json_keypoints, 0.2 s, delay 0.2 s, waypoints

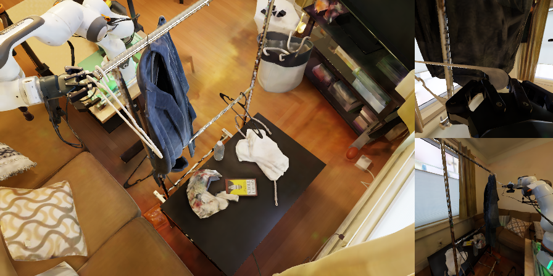R 500 -298 991, 44 89 -9, -90 44 0, 38. Camera 1218 -478 1825, -33 31 -89, 69 72 0
{"arm": {"points": [447.3, -405.1, 1001.4, 526.0, -310.6, 990.9, 473.9, -285.0, 990.9]}}

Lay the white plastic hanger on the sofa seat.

{"arm": {"points": [442.0, -406.3, 1056.6, 503.6, -303.4, 1045.9, 485.6, -294.6, 1046.0]}}
